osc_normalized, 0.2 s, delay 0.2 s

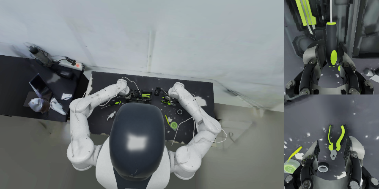R 460 -199 91, 7 23 -97, 95 -30 0, 53. L 441 91 68, -1 -25 -97, -100 5 0, 23. Camera 67 -24 1252, 33 2 -94, 8 -100 1

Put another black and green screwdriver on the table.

[0.048, 0.280, -0.001, 0.008, 0.004, 0.134, 0.42, 0.060, 0.377, 0.008, 0.013, 0.007, 0.184, 0.85]
